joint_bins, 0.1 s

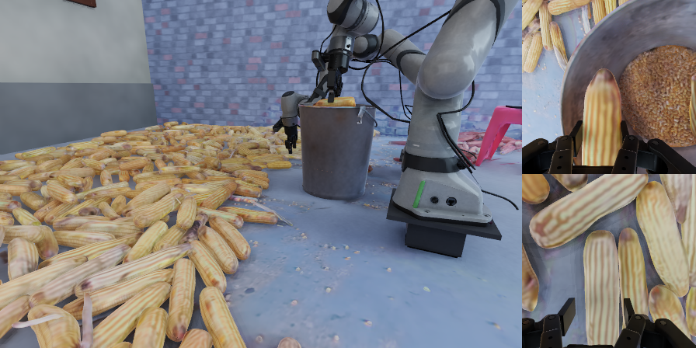R joints -6 50 3 -96 -36 142 27, 667 -410 55, 3 -33 -94, -3 -94 33, 60. L joints 0 -20 -43 -136 2 109 -40, 322 90 371, 1 32 -95, -1 -95 -32, 46. Camera 55 1175 429, 44 -85 -30, -89 -46 0

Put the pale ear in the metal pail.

128 130 128 129 128 129 128 173 130 133 125 125 131 135 124 18
